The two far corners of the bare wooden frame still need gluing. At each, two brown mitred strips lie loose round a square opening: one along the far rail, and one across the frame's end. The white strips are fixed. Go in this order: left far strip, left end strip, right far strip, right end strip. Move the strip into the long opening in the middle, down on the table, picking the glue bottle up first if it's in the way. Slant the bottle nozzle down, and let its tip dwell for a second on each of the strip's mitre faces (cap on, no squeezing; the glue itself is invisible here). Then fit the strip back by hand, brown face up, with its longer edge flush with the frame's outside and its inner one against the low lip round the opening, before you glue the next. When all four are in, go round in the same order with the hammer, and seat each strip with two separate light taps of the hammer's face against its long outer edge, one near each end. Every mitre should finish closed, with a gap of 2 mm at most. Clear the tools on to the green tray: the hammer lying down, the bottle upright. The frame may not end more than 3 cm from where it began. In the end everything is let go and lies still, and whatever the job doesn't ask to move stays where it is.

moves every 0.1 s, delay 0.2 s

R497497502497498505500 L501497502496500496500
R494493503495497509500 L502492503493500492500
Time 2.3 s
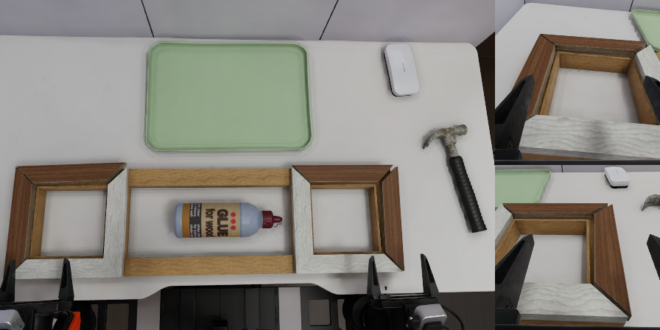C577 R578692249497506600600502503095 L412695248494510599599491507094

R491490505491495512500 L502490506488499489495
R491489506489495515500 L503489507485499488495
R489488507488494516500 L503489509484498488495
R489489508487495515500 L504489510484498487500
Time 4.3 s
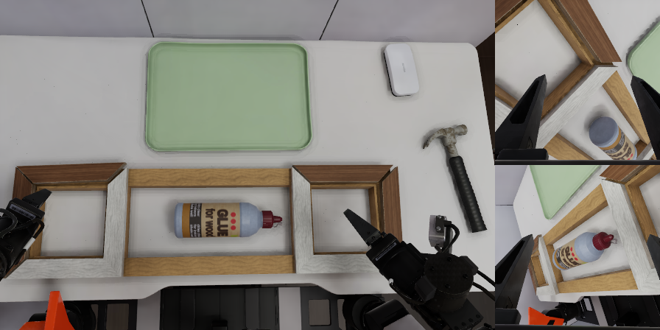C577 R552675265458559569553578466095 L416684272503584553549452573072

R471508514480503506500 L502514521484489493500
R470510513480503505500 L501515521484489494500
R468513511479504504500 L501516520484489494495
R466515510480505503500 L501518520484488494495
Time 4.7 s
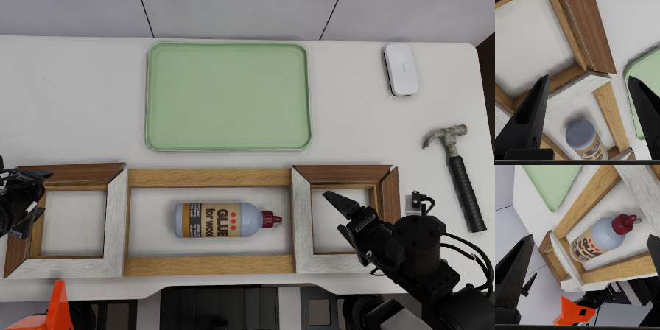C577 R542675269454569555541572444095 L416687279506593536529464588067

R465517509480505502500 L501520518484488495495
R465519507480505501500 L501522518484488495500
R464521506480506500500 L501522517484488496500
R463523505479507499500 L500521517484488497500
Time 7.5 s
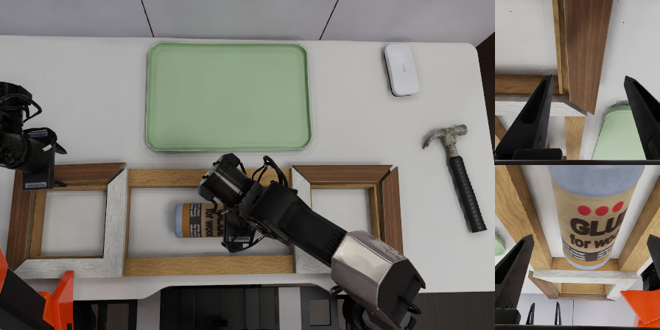C577 R496702268469595500501501400095 L416703292513599501493500600061

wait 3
R496510499 L500511499
R493520499 L500522498499500500500
R492528498498500499500 L500524496
R492531497498500498500 L500520497
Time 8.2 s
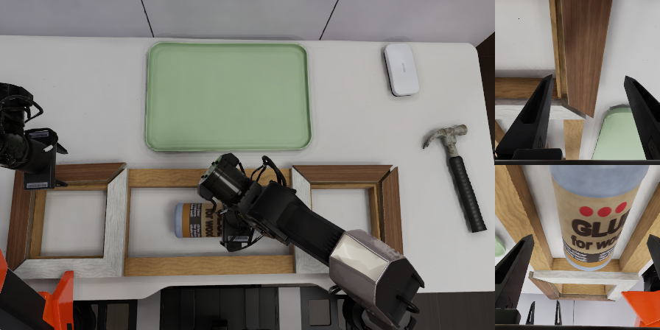C577 R495704269468595501501501400095 L416706292513599502493499600061

R492527498 L500512498499500500460
R494523497 L500505499499500500460
R497513498499499499460 L500501500499500500468
R500506499499499499460 L500501500499500500479
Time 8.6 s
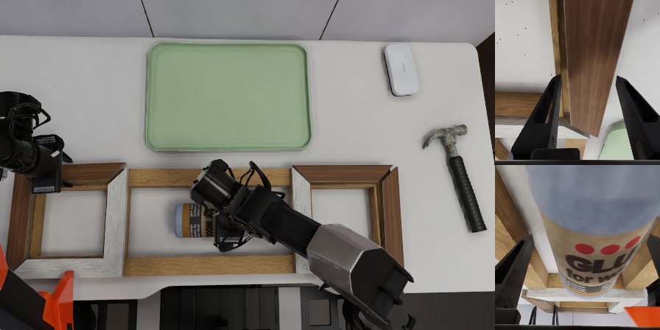C577 R492713268469595499501499400095 L416712291513599501493500600041

R500501500500500500467 L501501500500500500479
R500501500500500500477 L500501500500500500479
R500501500500500500479
R500501500500500500480
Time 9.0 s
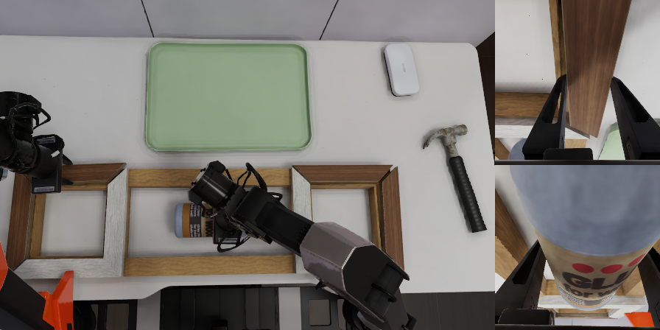C577 R491716268470595498501499400069 L416712291513599500493501600036

R500501500500500500480
L500492500
L500482501
L500478502
L500478502
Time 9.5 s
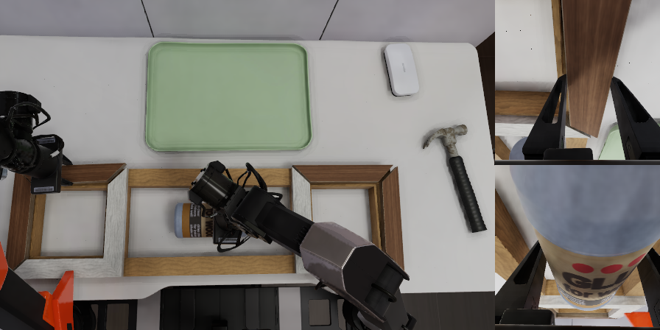C577 R491716268470595498501499400068 L416711291513599499493502600036

R500490500 L500486501
R500479500 L500494501
R500473500 L500497500
R497470502502500502490 L500498500
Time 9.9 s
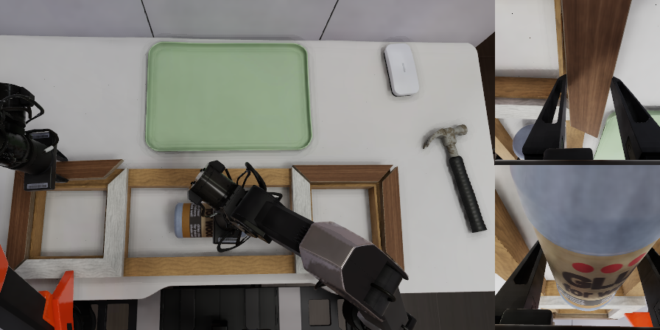C577 R492715268471596497501497400068 L416705291513599499493501600036

R494470504503500504490 L500498500
R495474502503500504490 L500498500
R496480501502500503490 L500498500
R497482501502500503490
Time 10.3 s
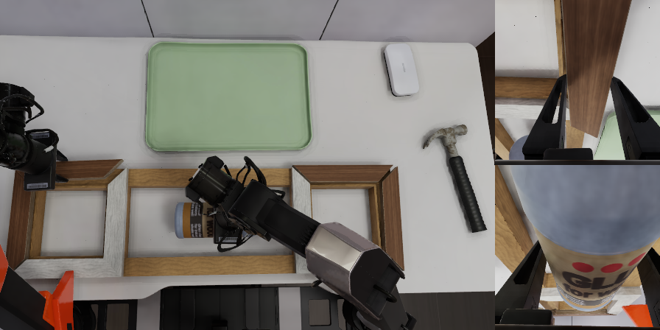C577 R492709267473596496501497400068 L416705291513599500493501600036

R496482502502500503490
R496482501502500503490
R496481501502500503490
R497481501502500503490
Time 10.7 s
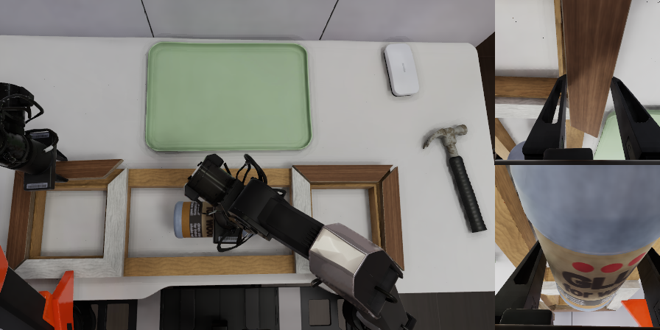C577 R492706268473596496501496400068 L416705291513599500493501600036

R497484501502500503490
R497487501502500503490
R497489501502500503490
R497489501502500503490
